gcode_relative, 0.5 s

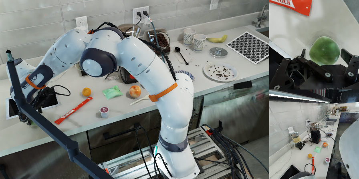R 453 535 35, 1 0 -100, -71 71 0, 88. Camera -576 432 966, 71 -31 -64, -41 -91 0

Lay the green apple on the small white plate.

G91 G1 X-0.6 Y0.1 Z-0.4 A0.0 B0.0 C0.0 S48.0
